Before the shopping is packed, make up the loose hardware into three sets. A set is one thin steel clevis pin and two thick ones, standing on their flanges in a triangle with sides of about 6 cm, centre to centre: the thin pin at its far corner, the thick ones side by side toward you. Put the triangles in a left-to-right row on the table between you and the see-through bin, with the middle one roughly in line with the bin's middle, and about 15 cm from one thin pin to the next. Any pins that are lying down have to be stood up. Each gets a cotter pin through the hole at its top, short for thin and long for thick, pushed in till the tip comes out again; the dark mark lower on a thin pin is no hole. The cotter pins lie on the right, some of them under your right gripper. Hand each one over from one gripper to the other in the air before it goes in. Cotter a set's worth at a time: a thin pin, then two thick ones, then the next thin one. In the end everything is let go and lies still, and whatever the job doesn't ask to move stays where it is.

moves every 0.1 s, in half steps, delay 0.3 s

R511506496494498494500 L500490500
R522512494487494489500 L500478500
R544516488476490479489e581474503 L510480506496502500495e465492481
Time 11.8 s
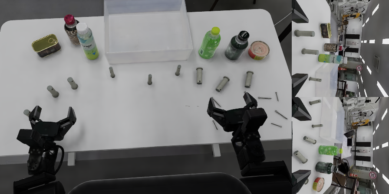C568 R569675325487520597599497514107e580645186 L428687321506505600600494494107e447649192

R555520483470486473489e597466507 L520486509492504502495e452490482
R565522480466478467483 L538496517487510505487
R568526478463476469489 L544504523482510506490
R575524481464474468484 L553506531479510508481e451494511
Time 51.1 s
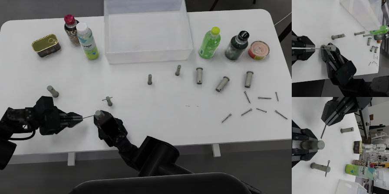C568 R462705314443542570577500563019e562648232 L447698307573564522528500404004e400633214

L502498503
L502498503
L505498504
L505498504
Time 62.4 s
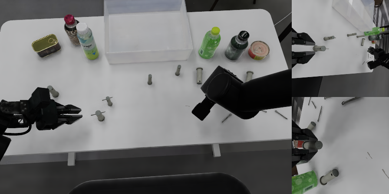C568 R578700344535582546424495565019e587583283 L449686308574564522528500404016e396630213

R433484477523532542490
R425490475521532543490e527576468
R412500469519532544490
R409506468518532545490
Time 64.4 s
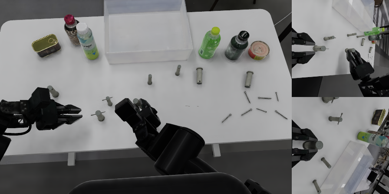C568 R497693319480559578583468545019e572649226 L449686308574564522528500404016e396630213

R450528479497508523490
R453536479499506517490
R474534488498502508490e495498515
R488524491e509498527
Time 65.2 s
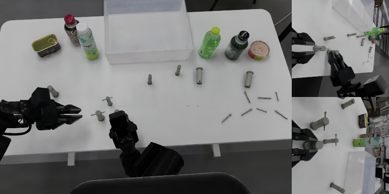C568 R479702313472554579594500534019e563651220 L449686308574564522528500404016e396630213

R497498499500500500514e507498512
hold
hold
hold
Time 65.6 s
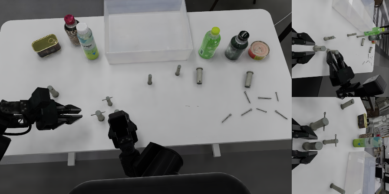C568 R479702313472553580594501533030e564651221 L449686308574564522528500404016e396630213

hold
hold
hold
hold
hold
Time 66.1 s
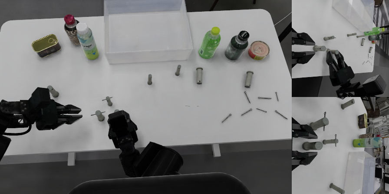C568 R479702313472553580594500534034e564651222 L449686308574564522528500404016e396630213

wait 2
R506484483
R513468467
R526458457499498498500
R538458459498496497500e564494490
R570474484494492485500e577488512
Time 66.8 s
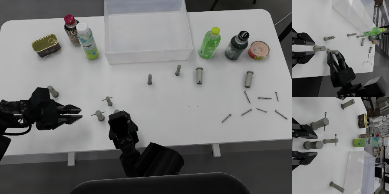C568 R480700311472554580594499533034e567650221 L449686308574564522528500404016e396630213

R591488509490486476500
R617490533488484472500
R629492537487482470500
R637492542487482470500
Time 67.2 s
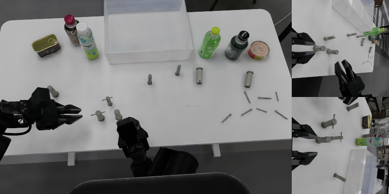C568 R488696304472558576593495537034e577650220 L449686308574564522528500404016e396630213

R636492540487480470500
R637492542487478470500
R636494540485478471500
R636494540484478473500e568430543
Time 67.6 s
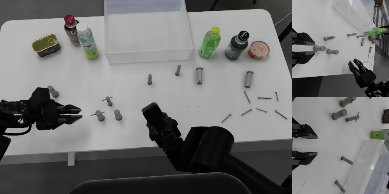C568 R516697309477574563583481553034e596641229 L449686308574564522528500404016e396630213

R636498538482476474500e562424542
R638500537483474475500
R640500535483474475500
R638502532481472476500
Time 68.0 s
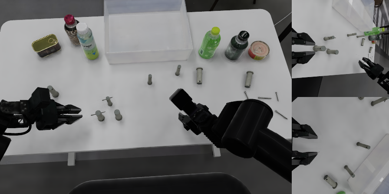C568 R543698315482585549568474569034e610628238 L449686308574564522528500404016e396630213

R636502533480472477500
R639504531478472478505
R639504531479470480505
R641504530478470483500
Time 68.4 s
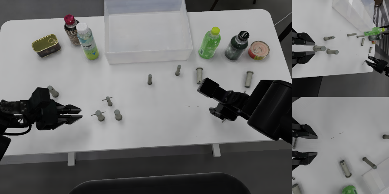C568 R570698321488594533548476585034e621611245 L449686308574564522528500404016e396630213

R640504528476472484500
R633504528480474486500
R619504527481476488500e478506529
R591504520486484492500
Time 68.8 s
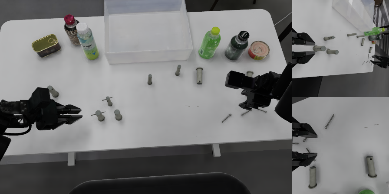C568 R597699327494599514524487596038e623602249 L449686308574564522528500404016e396630213

R563502516491490496500
R531500509493494497500
R510500506
hold
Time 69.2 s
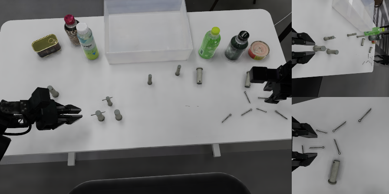C568 R618700331499600502508498600038e620602253 L449686308574564522528500404016e396630213

hold
hold
R497518499500498500480
R498536501500498500480
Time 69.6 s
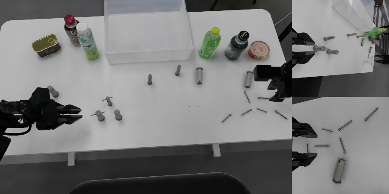C568 R621700332500600500507500600038e618603256 L449686308574564522528500404016e396630213

R498546497500500500484
R500544496500500500494
R501534495
R501524497
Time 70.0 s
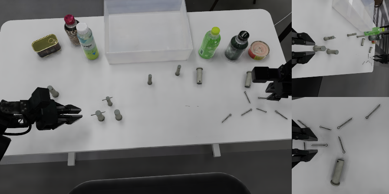C568 R621704332500600501506499600021e616605257 L449686308574564522528500404016e396630213

R501512497498502501483
R499506498498500501483
R499502498500500500492
hold
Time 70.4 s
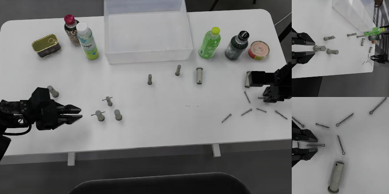C568 R621710332500600501506499600017e613608259 L449686308574564522528500404016e396630213

hold
hold
hold
hold
